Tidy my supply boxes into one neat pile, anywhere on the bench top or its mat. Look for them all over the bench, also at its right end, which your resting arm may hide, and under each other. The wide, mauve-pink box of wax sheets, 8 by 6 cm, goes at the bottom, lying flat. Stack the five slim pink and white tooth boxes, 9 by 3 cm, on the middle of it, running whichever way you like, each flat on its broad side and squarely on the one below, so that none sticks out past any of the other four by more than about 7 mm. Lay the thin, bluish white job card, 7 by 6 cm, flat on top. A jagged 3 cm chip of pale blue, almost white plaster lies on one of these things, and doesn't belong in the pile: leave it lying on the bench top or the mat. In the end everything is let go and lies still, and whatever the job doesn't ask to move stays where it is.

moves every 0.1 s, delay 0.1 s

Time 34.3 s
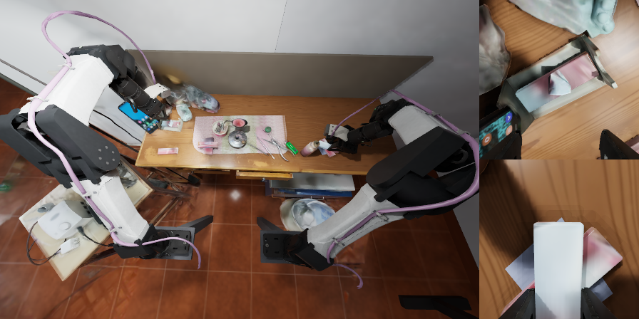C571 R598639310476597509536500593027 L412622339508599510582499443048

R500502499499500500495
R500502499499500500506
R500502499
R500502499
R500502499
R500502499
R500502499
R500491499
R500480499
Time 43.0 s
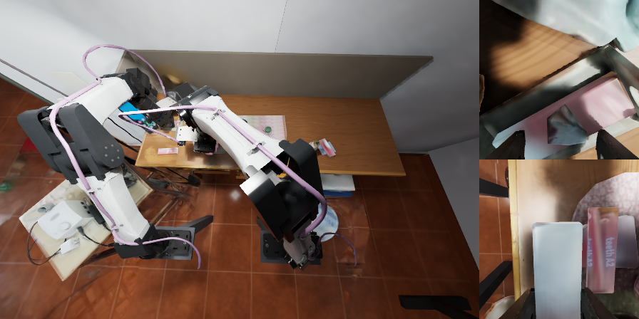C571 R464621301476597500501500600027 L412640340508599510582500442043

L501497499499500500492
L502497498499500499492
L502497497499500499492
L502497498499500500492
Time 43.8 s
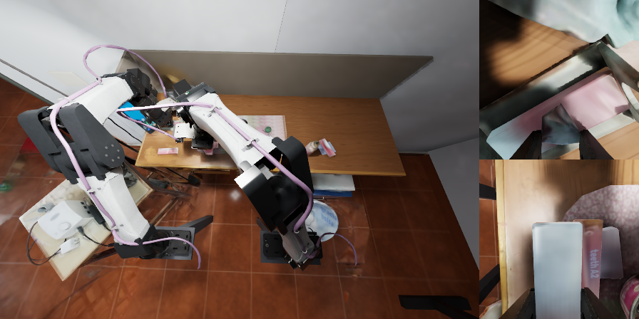C571 R460622306474597502499498600027 L413640339508599508581498442023

R507525514497500498500 L493460488503500501495
R505523513 L492458486503500501506
R504516508 L489457478503500501500
R505507504 L487463472503500501500
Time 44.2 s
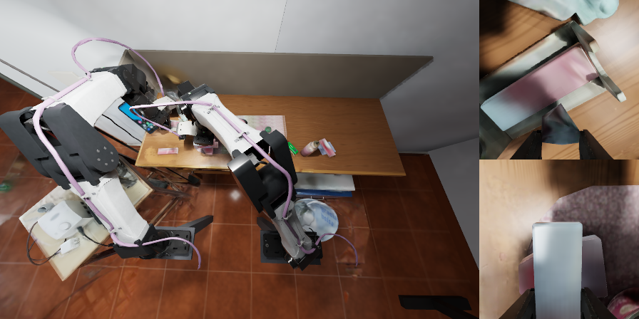C571 R460629311476597500498499600027 L414632335509599507581497441023

R505500502 L485471467
R504499502 L484492472
R504499502 L486511481502499502500
R504499502 L489522488503499502500
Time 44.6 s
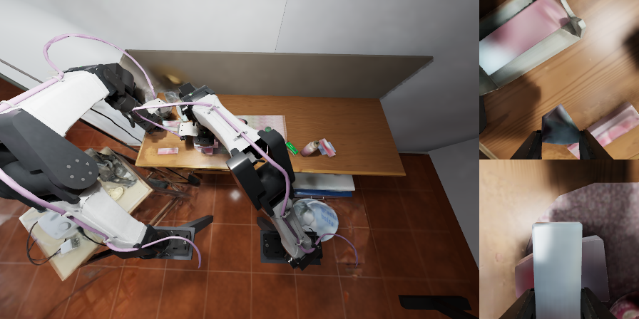C571 R460630312476597500498500600027 L412627324509599505581495441023

R504499502 L490525500504499502500
R503499501 L489520509507499503500
L489515514508499503500
L489516512506499503500
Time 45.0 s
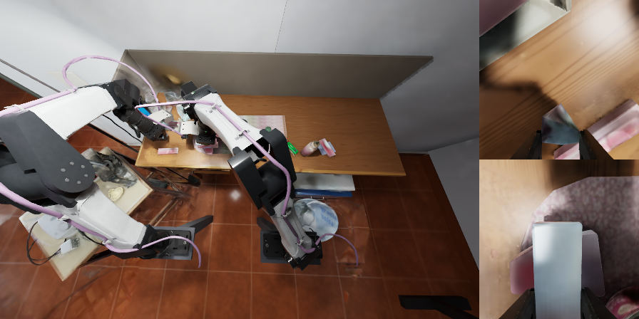C571 R461630313476597500499500600027 L412635319509600503580494441023

R499500498 L490516510505499502500
L490514508503499502500
R499503499 L491515505
R500506499 L491513504
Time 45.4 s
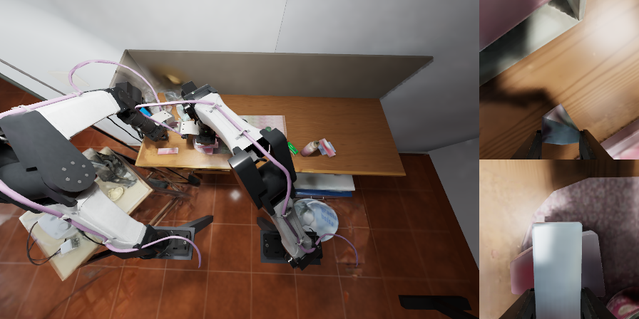C571 R461630313476597500499500600027 L411638321509599506580497440023

R500509499 L491513504
R500512498 L491513503
R501514498 L491514503
R501512498 L491512502
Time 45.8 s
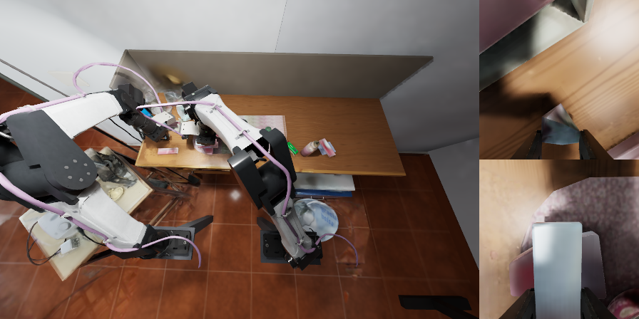C571 R461631313476597500499500600027 L411640321509599506580497440023

R500510498 L491509503
R500507499 L491507503
R500506498 L491507503
R501506498 L491507502
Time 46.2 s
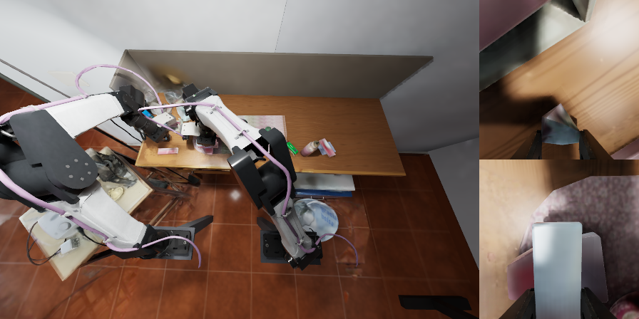C571 R461632313475597500499500600027 L411641321509599506580497440023

R501507498 L491507502
R501506498 L492506501
R500504498 L495504501
R500502499 L497501501
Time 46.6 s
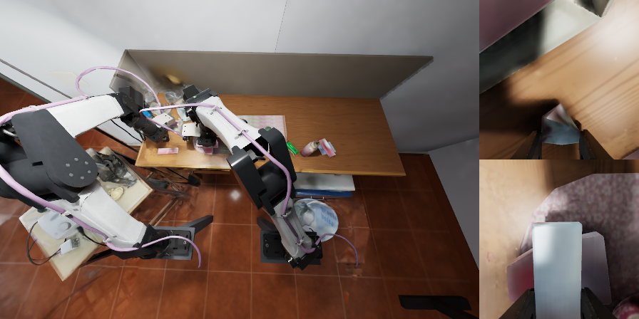C571 R462633312476597500499500600027 L410643322508599507581497441023

R500502499
hold
hold
hold
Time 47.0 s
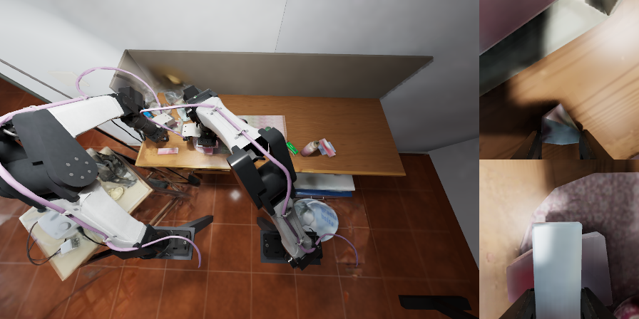C571 R462633312476597499499500600027 L409643322507599507581498441023

hold
hold
R500501500500500500525 L501500500500500500522
R500501500500500500525 L501500500500500500522
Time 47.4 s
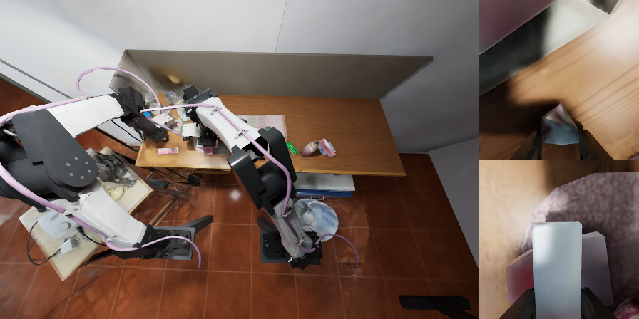C571 R462633312476597499499500600032 L409643322507599507581498441027

R500501500500500500515 L501500500500500500514
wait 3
R500489500 L500490500500501500500
R501478500500501500500 L500479501500503500500
R510467500500505500500 L501475502499509501500
